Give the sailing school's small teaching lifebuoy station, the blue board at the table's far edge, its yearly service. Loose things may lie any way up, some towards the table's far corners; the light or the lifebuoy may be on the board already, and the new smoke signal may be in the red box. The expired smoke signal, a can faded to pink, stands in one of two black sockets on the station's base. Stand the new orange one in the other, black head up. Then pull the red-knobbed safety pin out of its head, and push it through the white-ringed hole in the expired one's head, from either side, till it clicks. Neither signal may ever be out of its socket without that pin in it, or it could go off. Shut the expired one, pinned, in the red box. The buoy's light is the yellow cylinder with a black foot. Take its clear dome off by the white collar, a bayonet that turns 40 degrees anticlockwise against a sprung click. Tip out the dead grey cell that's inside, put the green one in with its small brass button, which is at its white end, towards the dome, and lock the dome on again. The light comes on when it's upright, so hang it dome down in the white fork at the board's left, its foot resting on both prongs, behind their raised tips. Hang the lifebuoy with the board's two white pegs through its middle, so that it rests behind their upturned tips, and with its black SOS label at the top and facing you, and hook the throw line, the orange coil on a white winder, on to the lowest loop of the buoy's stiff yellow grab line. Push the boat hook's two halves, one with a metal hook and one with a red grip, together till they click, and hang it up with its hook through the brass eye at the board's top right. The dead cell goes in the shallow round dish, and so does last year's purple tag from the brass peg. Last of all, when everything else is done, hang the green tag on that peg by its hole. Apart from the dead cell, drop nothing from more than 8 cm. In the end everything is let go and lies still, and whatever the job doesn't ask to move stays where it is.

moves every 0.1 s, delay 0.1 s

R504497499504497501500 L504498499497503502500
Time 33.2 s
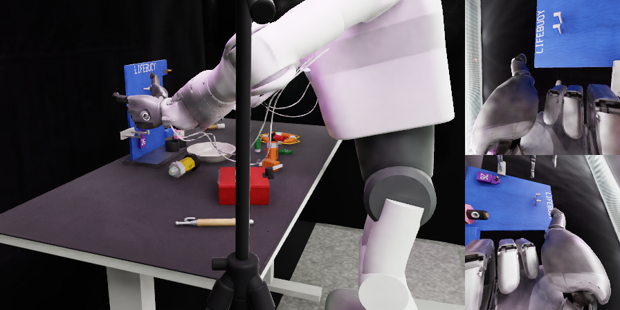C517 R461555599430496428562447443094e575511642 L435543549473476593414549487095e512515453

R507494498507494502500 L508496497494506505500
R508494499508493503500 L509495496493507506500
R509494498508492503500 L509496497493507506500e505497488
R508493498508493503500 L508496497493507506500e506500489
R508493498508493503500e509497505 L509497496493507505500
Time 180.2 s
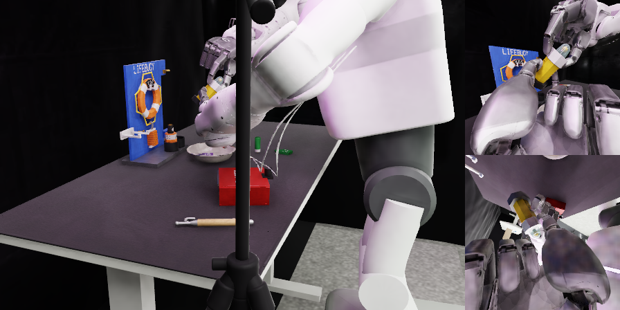C517 R487540552466583456550555567037e563486642 L483547550475435572551555566031e524517438

L497501498
L497501499
L497501499
L497501499
L497501499
L497502499
R501498499 L498502499
R502497499 L498501499
R503496499 L497501499
R503496499 L497502498
R503496499 L497502498
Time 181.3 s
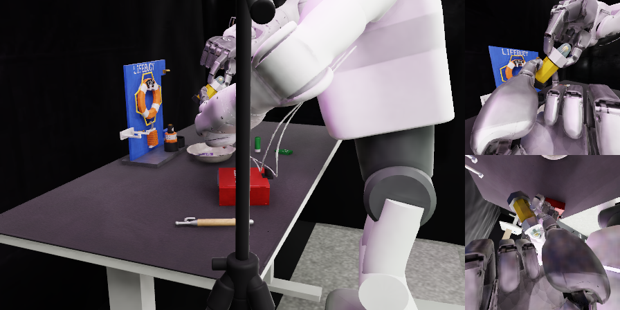C517 R488539552466584457550555567037e564486642 L483547550475435572551554566031e524517438

R504496500 L497502499
R504496500 L497502499
R502497499 L497502498
R501497500
R502497500
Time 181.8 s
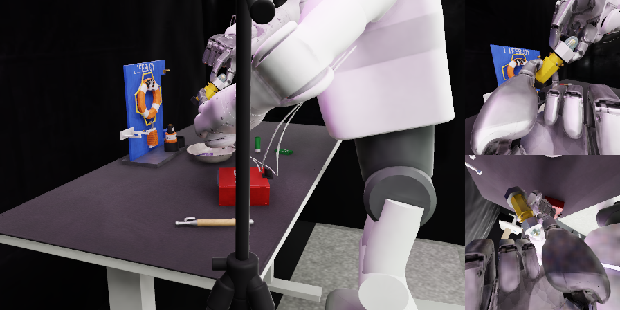C517 R489538552466583456549555567037e565485643 L482548549474436573551555566031e524517438

R503497500
R502497500
R500498500
hold
hold
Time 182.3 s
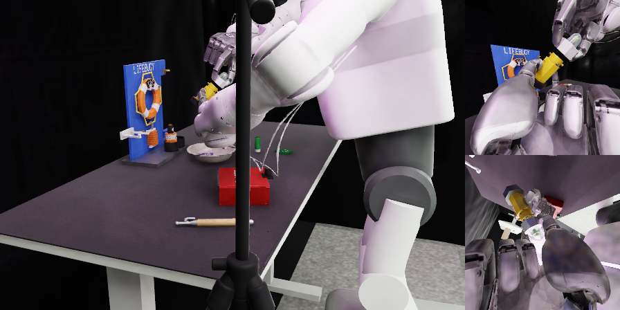C517 R490537552466583456549555567037e567485644 L482547549474436572550555567031e524517438

hold
R506496503498503498490
R511492506497505496490
R511508523494512491490
R511525539491519487490
R514533547491520486490
R516534550492520487490
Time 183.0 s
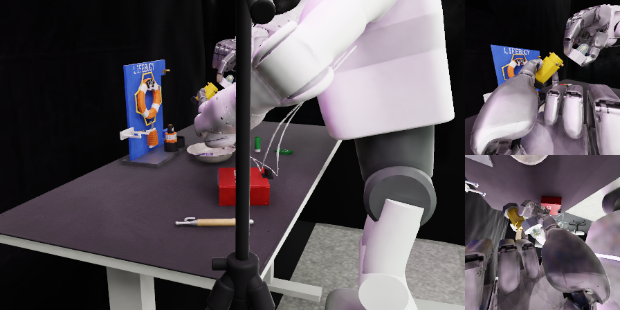C517 R496544567470584454573551545037e579487649 L482547549474436572550555567031e524516438

R518535550493520488490 Le495494501
R519535549493519488490 Le494493501
R519535550493520488490 L503504499499505506490
R519535550493521488490 L509510499497510512490
R520535550494520488490 L518517498495518517490
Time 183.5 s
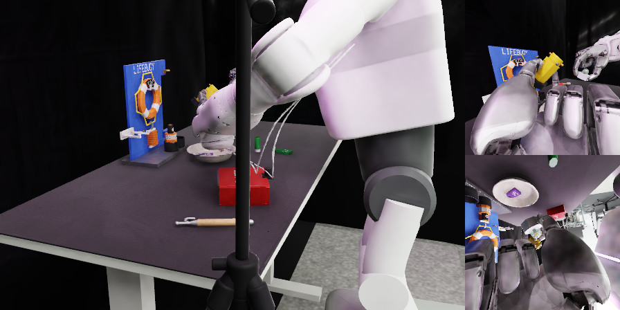C517 R506563594472584453594535506037e597491653 L484550549485436575550561562031e521514440

R520534550495520489490 L524523496494524521490
R522533549495522489490 L526523495493526520490e474483521
R523534549495522489490 L526522494493527518490e463469528
R521533543495522489490 L520517492492528518490
R520532537495522489490 L518515491491529518490
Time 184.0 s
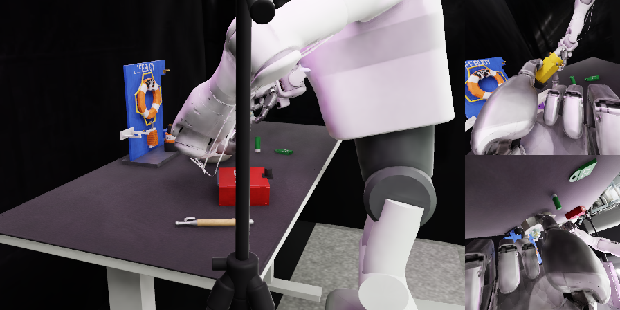C517 R517581620471585457592513464037e606493653 L498563546545452575546585527031e510507452

R512530522496516492490 L514514490491529517490
R505527509497510495490 L510512491491529517490
R502521501499504498490 L508510491490529517490
R501517499 L505508491490528516490
R500509499 L502507492490528517490
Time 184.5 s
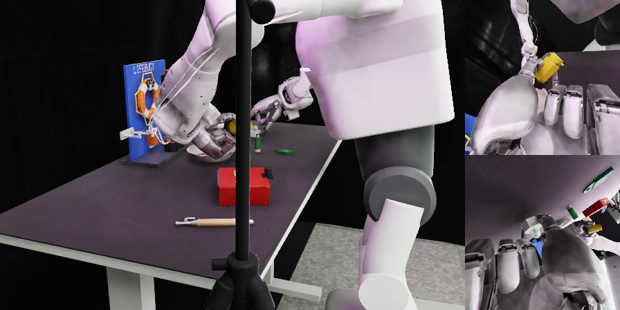C517 R520595627471586459585504448037e604496653 L505570542590484541521597491031e500495473

R500502499 L500507493490529518490
L498506495491529517490
L496505496492529517490
L494504498493529518490e505478544
L493504500494529518490e508476546
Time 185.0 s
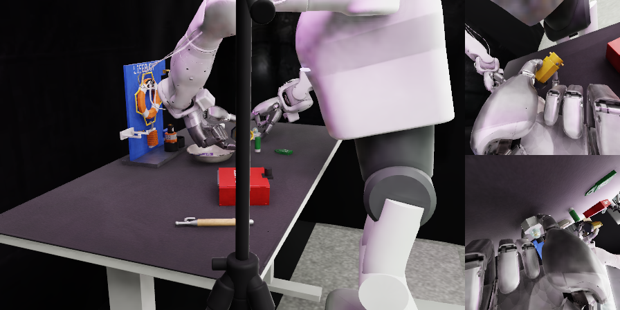C517 R520595627471586458586504448037e603497653 L506575542597518487479595477031e499487494

L492503503495529518490
L490503505496529518490
L489502509498529518490
L488501512500529518490e515482532
L487500515503529517490e515481528
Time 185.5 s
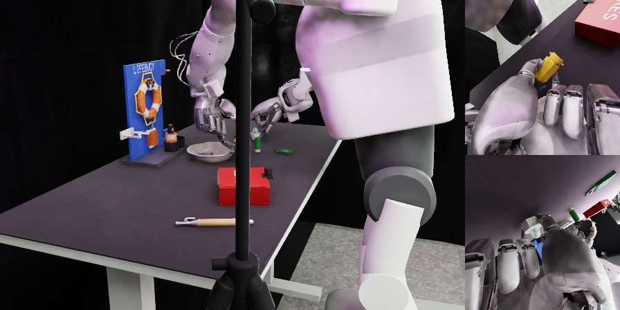C517 R520595627471586458586504448037e603497653 L505578549564546438441581499031e505480512

L487499518504529517490
L486498520506528517490
L485496521508528517490
L485495522511527517490
L485495522512526516490
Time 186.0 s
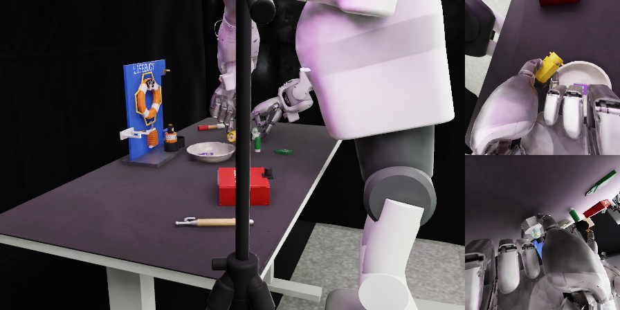C517 R520595627471586458586504448037e603497653 L502578565506570429433556549031e509475519

L485494519513525516490e495493489
L485494517515525516490e492494484
L486497509516521512490
L489499503517519509490
L487501495515509493490e482503461
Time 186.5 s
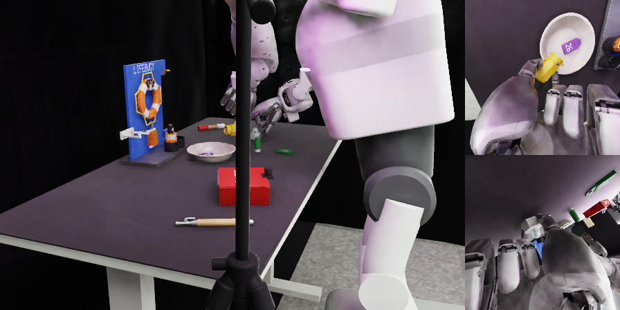C517 R520595627471586458586504448037e603497653 L501577577463586465457517589031e505474511

L486503490511501476490e480512450
L484505487510498472490
L486506488510499472490
L486507487510499473490
L486507487509499474490
